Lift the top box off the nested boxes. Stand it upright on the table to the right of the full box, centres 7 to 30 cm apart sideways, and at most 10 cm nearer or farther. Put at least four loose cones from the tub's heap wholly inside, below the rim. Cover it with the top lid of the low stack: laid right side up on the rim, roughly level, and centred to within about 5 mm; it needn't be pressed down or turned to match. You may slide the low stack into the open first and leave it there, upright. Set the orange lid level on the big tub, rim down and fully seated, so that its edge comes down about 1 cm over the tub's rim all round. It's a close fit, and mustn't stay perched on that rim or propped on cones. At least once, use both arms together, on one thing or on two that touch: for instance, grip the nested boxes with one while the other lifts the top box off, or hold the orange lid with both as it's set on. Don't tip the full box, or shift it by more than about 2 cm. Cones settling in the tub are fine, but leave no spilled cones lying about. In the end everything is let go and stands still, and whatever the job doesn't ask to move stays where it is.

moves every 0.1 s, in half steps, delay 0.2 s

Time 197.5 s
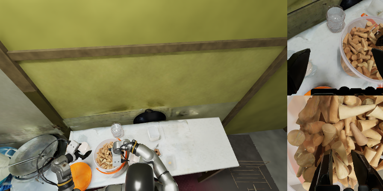C549 R456744329475597508404477484026e510696312 L417713329540558571588496453082e420704264

R502504500498500500475
R502504498498500500475
R502504498498500500486
R504504499500500498487
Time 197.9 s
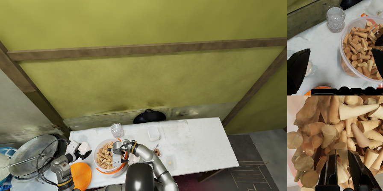C549 R455745329475596508404476484014e510697311 L417713329540558571588496453082e420704264

R504504501498500498487
R504504501498500498487
R502504500
R502504500
